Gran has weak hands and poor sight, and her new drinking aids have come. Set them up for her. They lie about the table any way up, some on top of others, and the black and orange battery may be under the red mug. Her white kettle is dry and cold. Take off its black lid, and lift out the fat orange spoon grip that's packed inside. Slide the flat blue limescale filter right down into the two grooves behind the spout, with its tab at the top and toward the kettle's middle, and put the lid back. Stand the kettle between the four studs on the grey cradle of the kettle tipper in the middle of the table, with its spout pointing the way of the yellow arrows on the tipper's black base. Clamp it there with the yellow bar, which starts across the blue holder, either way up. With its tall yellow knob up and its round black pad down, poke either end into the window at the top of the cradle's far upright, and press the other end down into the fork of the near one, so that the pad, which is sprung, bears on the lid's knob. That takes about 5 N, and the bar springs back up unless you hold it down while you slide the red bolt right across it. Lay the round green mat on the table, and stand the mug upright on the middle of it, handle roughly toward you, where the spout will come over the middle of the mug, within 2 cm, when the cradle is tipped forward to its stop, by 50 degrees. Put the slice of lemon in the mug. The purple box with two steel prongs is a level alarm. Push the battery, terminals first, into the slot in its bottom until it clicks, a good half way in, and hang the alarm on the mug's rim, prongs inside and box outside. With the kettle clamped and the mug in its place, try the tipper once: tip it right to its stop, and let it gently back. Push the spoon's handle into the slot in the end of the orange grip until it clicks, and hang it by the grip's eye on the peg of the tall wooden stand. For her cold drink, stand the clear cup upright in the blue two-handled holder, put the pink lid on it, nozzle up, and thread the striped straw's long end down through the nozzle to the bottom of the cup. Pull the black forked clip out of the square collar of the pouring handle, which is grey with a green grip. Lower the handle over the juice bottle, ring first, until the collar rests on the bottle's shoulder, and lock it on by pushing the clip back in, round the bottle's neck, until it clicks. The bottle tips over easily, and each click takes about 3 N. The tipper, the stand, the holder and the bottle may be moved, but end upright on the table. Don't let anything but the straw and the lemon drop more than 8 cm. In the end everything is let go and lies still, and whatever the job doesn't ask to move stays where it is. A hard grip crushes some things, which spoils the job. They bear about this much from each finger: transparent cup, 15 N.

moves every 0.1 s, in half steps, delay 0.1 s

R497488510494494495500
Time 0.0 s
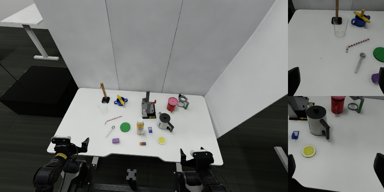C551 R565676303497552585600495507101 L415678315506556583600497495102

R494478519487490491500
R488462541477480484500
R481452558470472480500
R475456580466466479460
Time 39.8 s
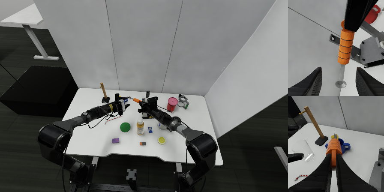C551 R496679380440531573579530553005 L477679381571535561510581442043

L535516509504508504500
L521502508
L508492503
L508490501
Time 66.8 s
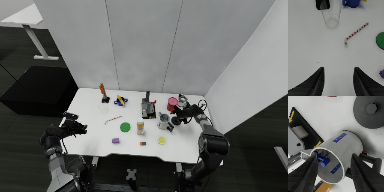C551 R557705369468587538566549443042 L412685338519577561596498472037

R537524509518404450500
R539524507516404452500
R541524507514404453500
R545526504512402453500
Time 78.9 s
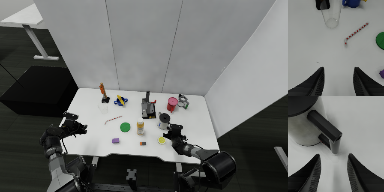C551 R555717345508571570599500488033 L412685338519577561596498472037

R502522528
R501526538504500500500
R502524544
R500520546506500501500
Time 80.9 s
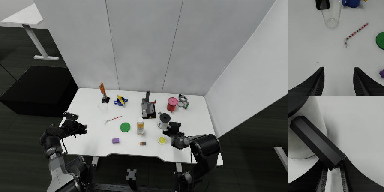C551 R556726354509570570599500488016 L412685338519577561596498472037

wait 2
R500480502
R502462502
R495446533498494504490
R486434569499490508490
R485430600501482512490
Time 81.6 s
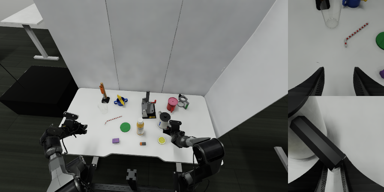C551 R556722356507573568599500490016 L412685338519577561596498472037

R487430609503476512490
R497434609505472510490
R501440606505468508490
R507442604505462506490
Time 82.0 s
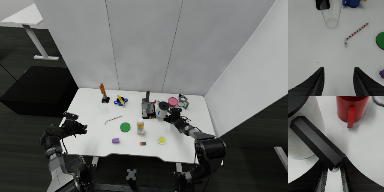C551 R554711374494571570600507501016 L412685338519577561596498472037

R509438602506456501490
R508440594508448497490
R505442584508442495490
R504450568505434492490
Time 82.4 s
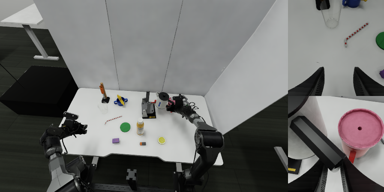C551 R557702392476569569596508525016 L412685338519577561596498472037

R503456554505430490490
R499472532503428486490
R494482519501428484490
R472500502499446490490
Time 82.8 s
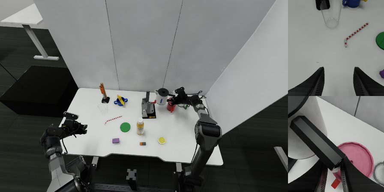C551 R558697404457569558581501559016 L412685338519577561596498472037

R455512492497466494490
R461508489498484500490
R471498494500492502490
R486492495
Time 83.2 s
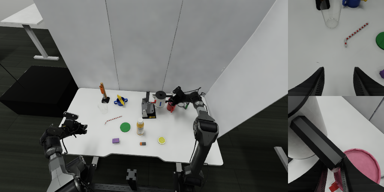C551 R554699404450571549568498573016 L412685338519577561596498472037

R492492497
R492492495
R492492495
R492492497
R494492499
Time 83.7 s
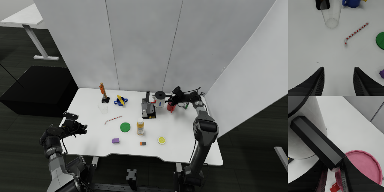C551 R554699404449571549568498574016 L412685338519577561596498472037

R496494498
R498494498
R498494498
R498496498
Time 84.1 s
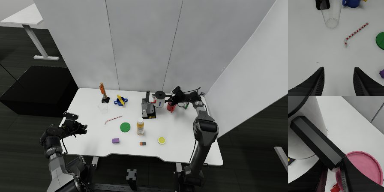C551 R553699404449571549568499573016 L412685338519577561596498472037

R498496498
hold
hold
hold
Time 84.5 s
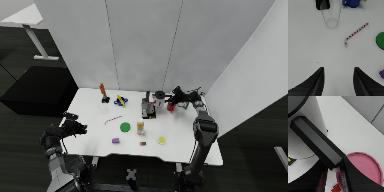C551 R553698403448570549568499574016 L412685338519577561596498472037

hold
R482508500498498500490
R464516497500494500490
R446524497
R440530499
R440532503
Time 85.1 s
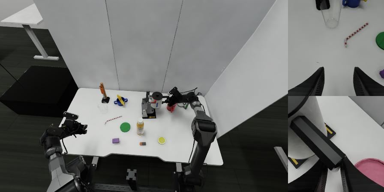C551 R546700402446571546565501576016 L412685338519577561596498472037

R442532505
R450530506502504500490
R456530506
R466528505
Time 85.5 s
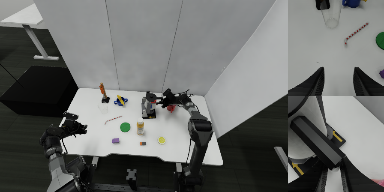C551 R536704401446570546565500576016 L412685338519577561596498472037

R474526504
R488522505
R499518506
R505514506
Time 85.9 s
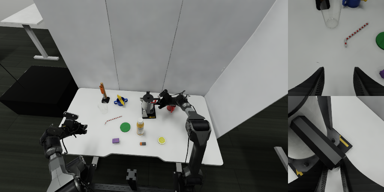C551 R531706401446570546565500576016 L412685338519577561596498472037

R505514506
R505514506
R506514505
R505510506
R502506504
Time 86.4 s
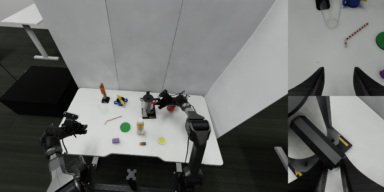C551 R531707402446570547566500576016 L412685338519577561596498472037

hold
hold
hold
hold
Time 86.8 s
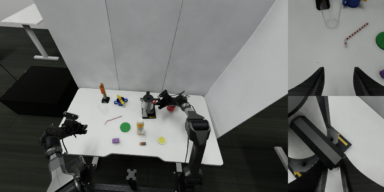C551 R531708402447570547566500575016 L412685338519577561596498472037

R502506500
R504512502
R504510502
R504508500
R504504500
R504502500
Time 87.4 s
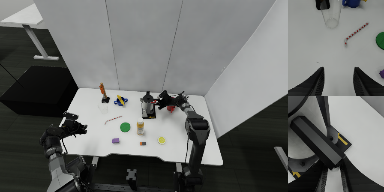C551 R531709402447570547566500575016 L412685338519577561596498472037

R504506500
R504512500
R502514500
R502516500
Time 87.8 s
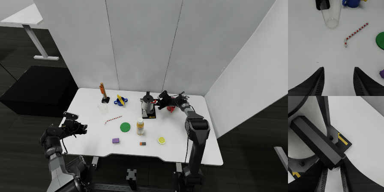C551 R531710402446570547566500575016 L412685338519577561596498472037

R502516500
R504516500
R502512500
R502506500
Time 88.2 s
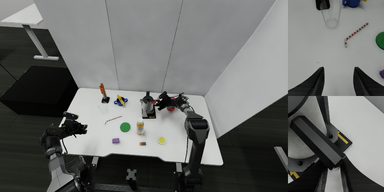C551 R532712402447570547566500575016 L412685338519577561596498472037

R502504500
R502504500
R502504500
R502504500
R502504500
R502504498
R500504498498502498514
R500504498500502498511
R502502500500502498508
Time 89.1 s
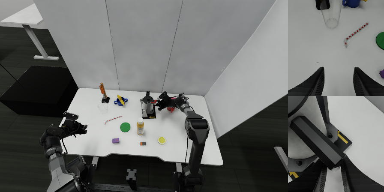C551 R532712402447570547566500575022 L412685338519577561596498472037

R502502498
R500504496
R500504496
R500502496
hold
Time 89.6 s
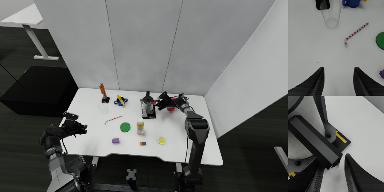C551 R532712402447570548567500574026 L412685338519577561596498472037

hold
hold
hold
hold
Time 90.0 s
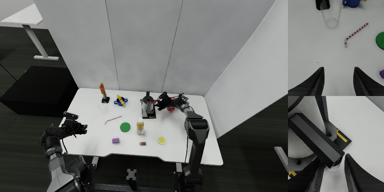C551 R532713402448571547567499575026 L412685338519577561596498472037

R511482489 L488502523498496500500
R524466476 L476506548498490502500
R551440457498502500500 L464510589502482504500
R571422444498506502500 L456518622505478506500
R586414426496512502500 L472524643509478507500
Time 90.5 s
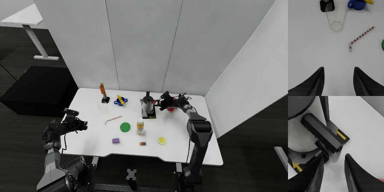C551 R536706398449570549567498574026 L409687346516577561597498476037

R591416416494518503500 L489526652513480509500
R590424404494522503500 L517528651517484507500
R587434396492526503500 L535528648521488506500
R581444387492528501500 L560528637524494504500
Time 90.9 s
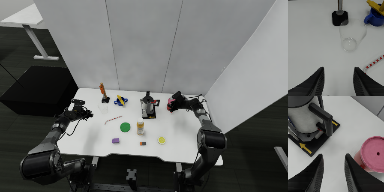C551 R552690385454570554575498566026 L410693369509575565599502485037

R576452379492530501500 L575528630526498502500
R569464370492532501500 L596528614528502498500
R563474364490536501500 L607526605530504495500
R550488359490538501500 L620526590531508491500
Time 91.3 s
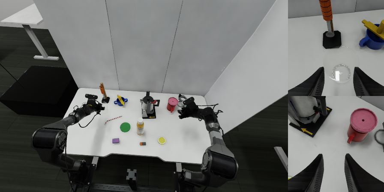C551 R565681364465572560586498551026 L423701389508568573599503486037

R544500356490540501500 L627526579531510489500
R532516359490540501500 L626528569529512487500
R524526365490542501500 L622528562525512488500
R514532388490536503500 L588526563519508490500
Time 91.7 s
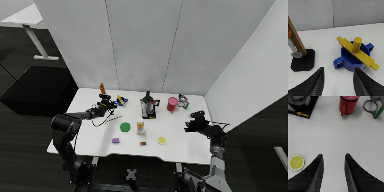C551 R572680340481574564595498531026 L443708400515557581598501481037

R508534411492532503500 L558524565514504495500
R503524448494518503500 L528512548510502497500
R502514476494510503500 L515500529508502497500
R501504492 L507494513
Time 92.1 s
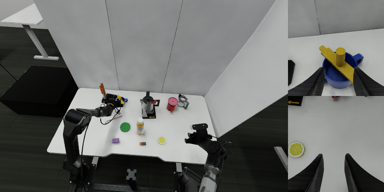C551 R573683327492575565599498515026 L452713408519553583598499479037

R500504496 L507492511
L505492510
L503492510
L503494508
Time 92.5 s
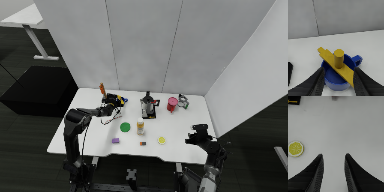C551 R573683326492576565599498514026 L452713409520552583598499478037

L502496504
hold
hold
hold
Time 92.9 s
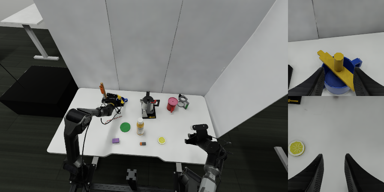C551 R573684326492576564599499514026 L453712410520550584597499478037

hold
L506512518
L511522535
L512528547
L512528547
L509524535
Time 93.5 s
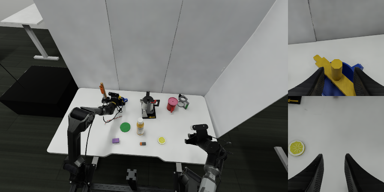C551 R573684326492576564599499514026 L455716416520549585597499478037

L504520526
L501514512
L498510504
L498506500
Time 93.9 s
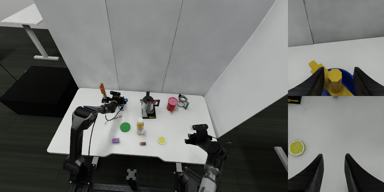C551 R573684326492576564599499514026 L456718420520549585597499478037

L498506498
L498504498
L496504498
L496504498496500502463
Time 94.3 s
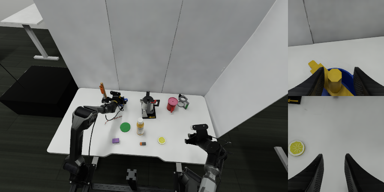C551 R573684326492576564599499514026 L456718420520550584597498477037

L498502498498500502463
L500500500500500502478
L500500500500500500486
L500498500500500500486
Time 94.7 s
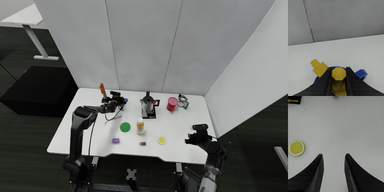C551 R573684326492576564599499514026 L456719420520551584597499477016

L500500500500500500486
L500500500
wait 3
L502478500
L504456500
L530424501500508496490
L555392507503514492490
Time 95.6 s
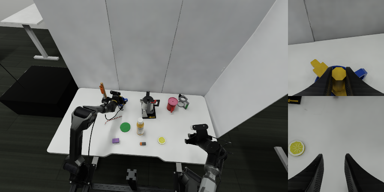C551 R573684326492576564599499514026 L456717420520552583597499477016

L584380501505522488490
L606380491503526488490
L614388476501528488490
L618390468499528490490
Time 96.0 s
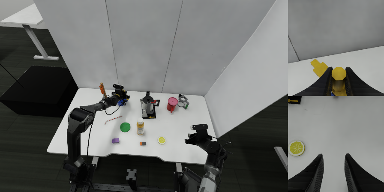C551 R573684326492576564599499514026 L468700420532550580594494466016

L615394456497526490490
L610394448495526492490
L609402434494526495490
L606408427492526497490
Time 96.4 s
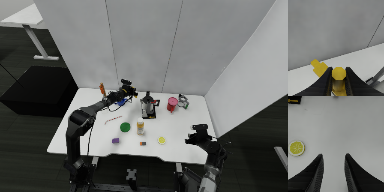C551 R573684326492576564599499514026 L487685414546551573587489453016

L607430414490528501490
L608448406488530505490
L595484415489528507490
L582512427489524509490
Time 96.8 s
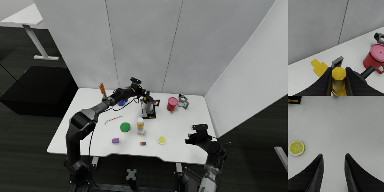C551 R573684326492576564599499514026 L505675401556556561579486440016

L551534467493516507490
L528548498494508505490
L511534509
L505514508
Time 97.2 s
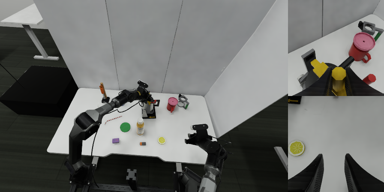C551 R573684326492576564599499514026 L513680394559561552573486434015

L503496506
L501492506
L501492506
L501494506
L500494504
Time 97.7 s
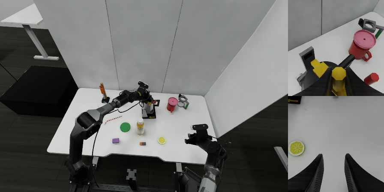C551 R573684326492576564599499514026 L514681395559561552573486433015

hold
hold
hold
L501502508
L499504516502500500490
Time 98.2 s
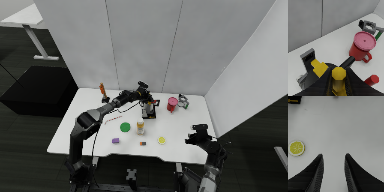C551 R573684326492576564599499514026 L514681395560561553573486434016

L499504514
L499506506
hold
hold
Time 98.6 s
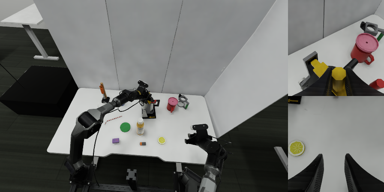C551 R573684326492576564599499514026 L514681397560560553573486434016

L500504504
L501504506
L499504510
L497504510
L497506510
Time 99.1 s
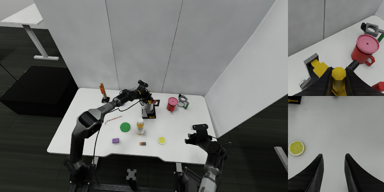C551 R573684326492576564599499514026 L514681399560560554573486434016

L499504510
L499504506
hold
hold
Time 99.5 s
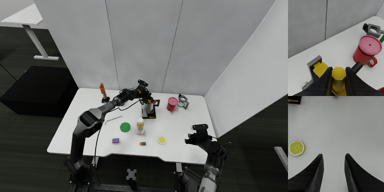C551 R573684326492576564599499514026 L513682400560559554573486434016

hold
hold
L500502504
L499504510
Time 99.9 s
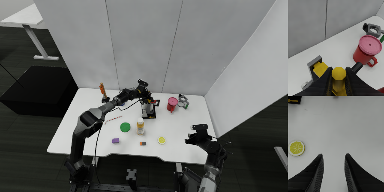C551 R573684326492576564599499514026 L513682401560560553573486433016

L499504508
L500502504
hold
hold
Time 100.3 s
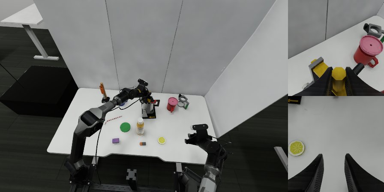C551 R573684326492576564599499514026 L513682402560560553573486433016

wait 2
L500504498504500502490
L500504496510500501490
L500506496514500501490
L498502496516500501490
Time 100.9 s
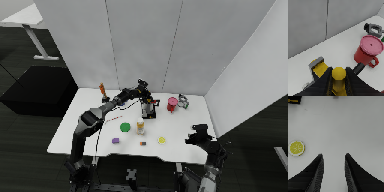C551 R573684326492576564599499514026 L513683402560559554573487433016

L498504496516500503490
L498504496516500503490
L500508496518500502490
L498510496518500500490
